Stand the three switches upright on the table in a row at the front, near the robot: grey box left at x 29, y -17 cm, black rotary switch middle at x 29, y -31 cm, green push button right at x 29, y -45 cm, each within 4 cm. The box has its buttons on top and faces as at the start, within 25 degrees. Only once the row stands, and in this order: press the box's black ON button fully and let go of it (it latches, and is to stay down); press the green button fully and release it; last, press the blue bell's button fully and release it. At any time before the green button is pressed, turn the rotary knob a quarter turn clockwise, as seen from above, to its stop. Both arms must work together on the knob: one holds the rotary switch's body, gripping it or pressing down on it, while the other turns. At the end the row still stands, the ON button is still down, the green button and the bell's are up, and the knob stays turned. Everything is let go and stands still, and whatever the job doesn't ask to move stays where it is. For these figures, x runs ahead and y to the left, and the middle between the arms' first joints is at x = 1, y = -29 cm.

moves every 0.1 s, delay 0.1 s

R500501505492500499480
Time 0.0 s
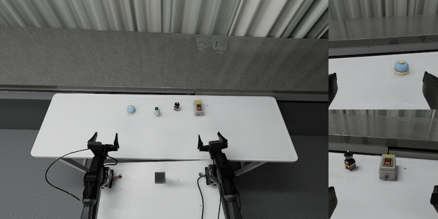C559 R558717343489520597599499511100 L422713343504514599600508495100

R500502510484500499480
R499500517479501499490
R499490522480501499500
R499488529481501500500
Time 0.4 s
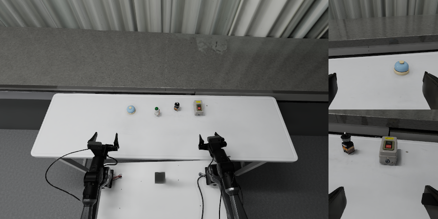C559 R558722346490543590599500511080 L422713343504514599600508495100

R499490534480502500500
R499491540482502499500
R499490544483503500500
R499489541487503500500
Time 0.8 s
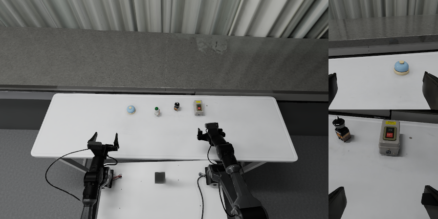C559 R557722357491564576599501510080 L422713343504514599600508495100

R499494541488503499500
R499499542488503499500
R500502544488503499500
R500498531492502500500
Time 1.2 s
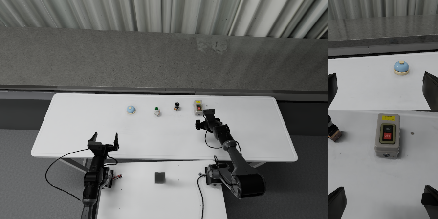C559 R556725370494577564600501507080 L422713343504514599600508495100

R500499530494502499500
R500503532493502499500
R500504537492503499500
R501500529494502499500
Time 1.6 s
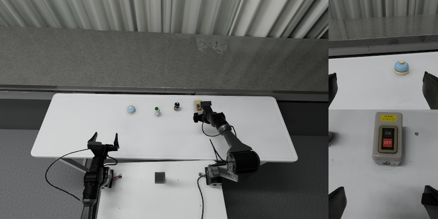C559 R556731380496584555600501505080 L422713343504514599600508495100

R501496525497502499500
R501494522498502499500
R501492521
R502490518500502499500
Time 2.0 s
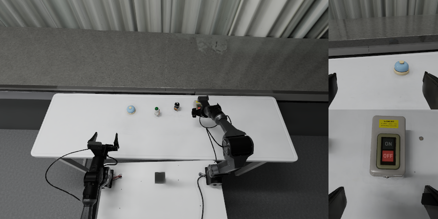C559 R555735388497587549600501504080 L422713343504514599600508495100

R502487515
R502485512501501499500
R502484511
R502484510501501499500
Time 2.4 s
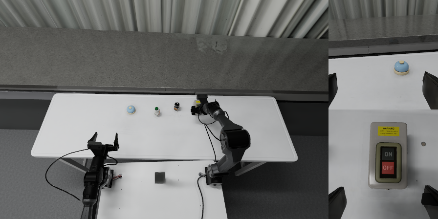C559 R555738392498588547600501503080 L422713343504514599600508495100

R502484510
R502483509501501499500
R502482507
R503480505
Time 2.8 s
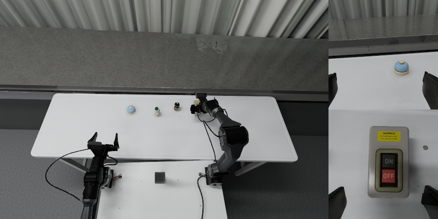C559 R555739394498589546600500503080 L422713343504514599600508495100

R503479503
R503478502503501499500
R502478502503501499500
R502478502503501499500
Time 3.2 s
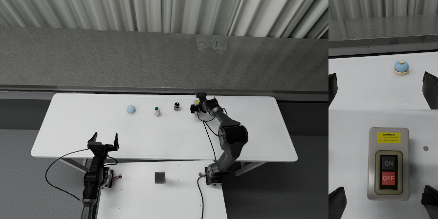C559 R555739395499589545600500502080 L422713343504514599600508495100

R502480501503501500500
R501485501
R501492500
R500497500
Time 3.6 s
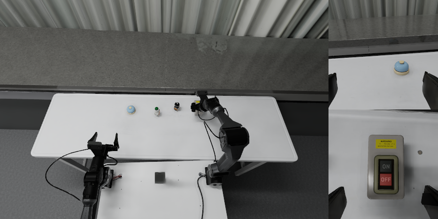C559 R556734395500588547600500502080 L422713343504514599600508495100

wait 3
R501511505
R501520510
R501520510
R502523510
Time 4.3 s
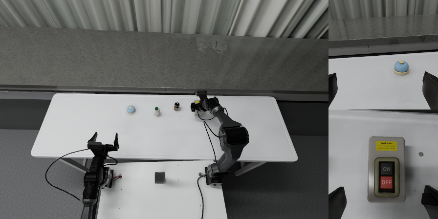C559 R555737397499588547600500502080 L422713343504514599600508495100

R502522509
R503522509
R504517506
R504515504
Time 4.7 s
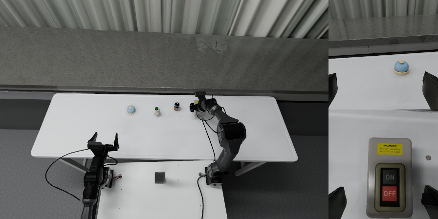C559 R555743399499588548600500503080 L422713343504514599600508495100

R504514504
R504515503
R504515503
R504514503
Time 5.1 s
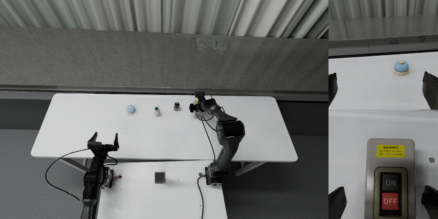C559 R555745400499588548600500503080 L422713343504514599600508495100

R504514502
R504512502
R504509501
R504507500
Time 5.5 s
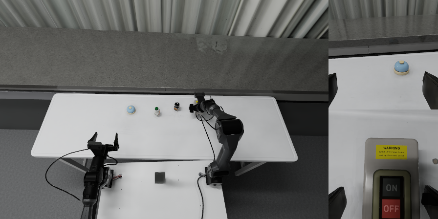C559 R555748401499588548600500503080 L422713343504514599600508495100

R503505499
R504505499
R503505499
R502503499
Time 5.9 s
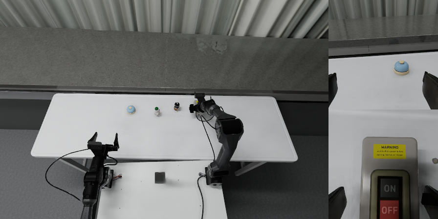C559 R555749401499588548600500502080 L422713343504514599600508495100

hold
hold
hold
R500500500500500500462
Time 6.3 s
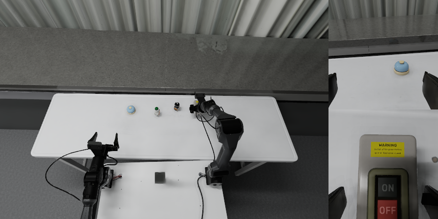C559 R556749401499588548600500502080 L422713343504514599600508495100

R500500500500500500462
R500500500500500500477
R500500500500500500486
R500500500500500500486
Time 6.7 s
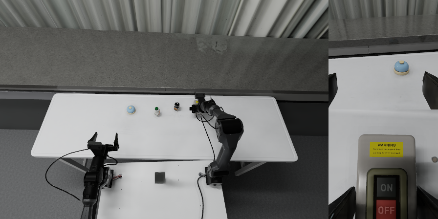C559 R556749401499588548600500502057 L422713343504514599600508495100

R500500500500500500486
R498489492
R496478484
R494477471
R491478465
R491483473
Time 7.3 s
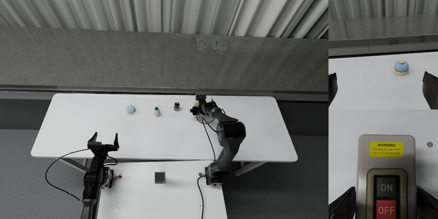C559 R556746392500589546600499501057 L422713343504514599600508495100

R484488475
R476489475
R474491476
R471492477
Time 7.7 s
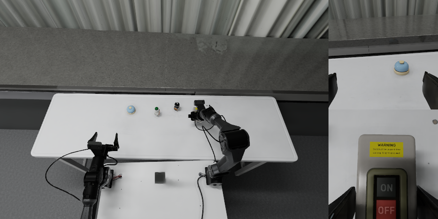C559 R550744382500589546600499501057 L422713343504514599600508495100

R468494478
R470495481
R469495481501500500490
R467496479
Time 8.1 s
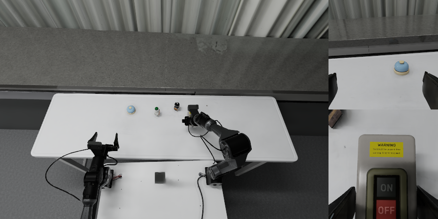C559 R540743375499588547600500502057 L422713343504514599600508495100

R467496477
R465497479500500499490
R464497481499500499490
R463497483
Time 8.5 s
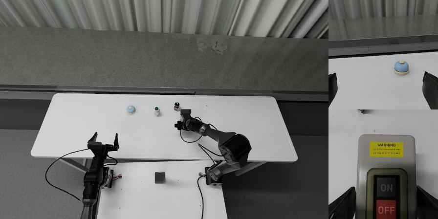C559 R528743367498588547600501502057 L422713343504514599600508495100

R475497491
R475497494
R471497495501501496490
R464497493501501496490
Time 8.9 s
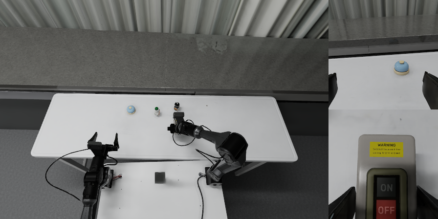C559 R517743363497589546600502502057 L422713343504514599600508495100

R474496496501501497490
R475496498502501497490
R471496499502501496490
R464496499502501496490
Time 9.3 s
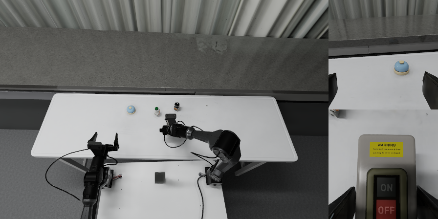C559 R506743361497589546600503502057 L422713343504514599600508495100

R474495500502500496490
R475496500502501497490
R471496500502502496490
R464496501502502497490
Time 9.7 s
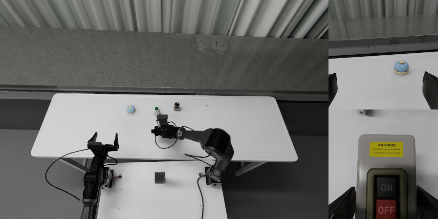C559 R494743360496588546600502503057 L422713343504514599600508495100

R475495501502501497490
R475493504502501497490
R471492507502502497490
R464490509502501497490
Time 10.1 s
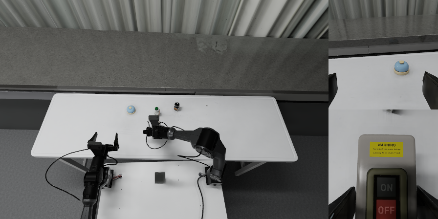C559 R483744361497589546600503502057 L422713343504514599600508495100

R476490506503500497490
R476489505503500497490
R474488507503500497490
R471486508503500497490
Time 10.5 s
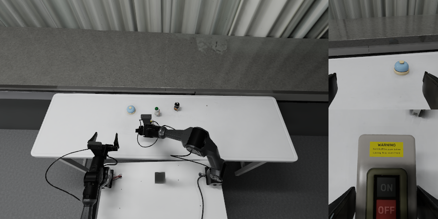C559 R472746363498589546600502501057 L422713343504514599600508495100

R475485506503500497490
R483489505503500497490
R490493504503500498490
R494494503503500498490
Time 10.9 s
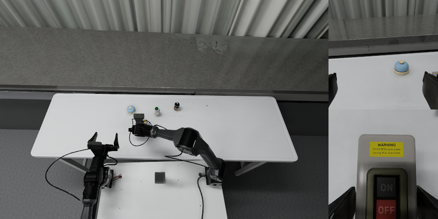C559 R464748364498589546600501501057 L422713343504514599600508495100

R496493503503500498490
R496490503504500499490
R498492502503500499490
R500495501503500498490
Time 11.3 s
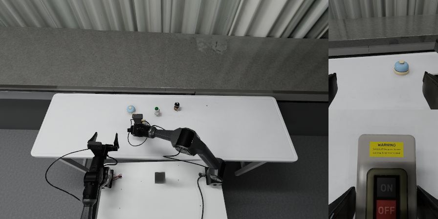C559 R462749365498589546600501501057 L422713343504514599600508495100

R501498501503500498490
R501499501503499498490
R502499500502499498490
R502499500502499498490
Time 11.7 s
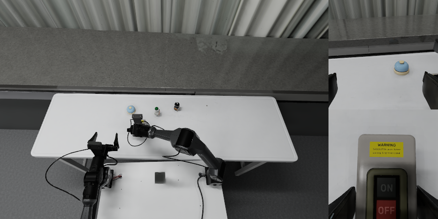C559 R462749365498588547600502501057 L422713343504514599600508495100

R502499500502499498490
R502499500502499498490
R503499500502499498490
R503499500502499497490
R503499500502500498490
R503499500
R503499500
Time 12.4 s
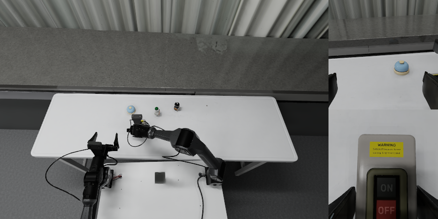C559 R462749365498588548600501502057 L422713343504514599600508495100

R503499500
R503500500
R503499500
R503500500
R502499500500500499522
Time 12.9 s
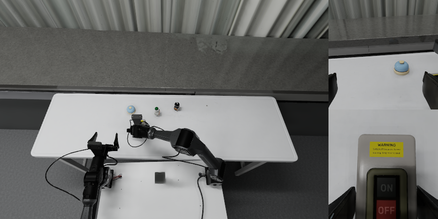C559 R462749365498588548600501502057 L422713343504514599600508495100

R502499500500500499522
R501498500500500499515
R499496501
R499496501
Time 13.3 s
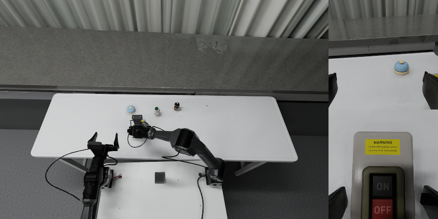C559 R463750365500588548600499501078 L422713343504514599600508495100

R497496501
R497496501
R499479496
R500464492
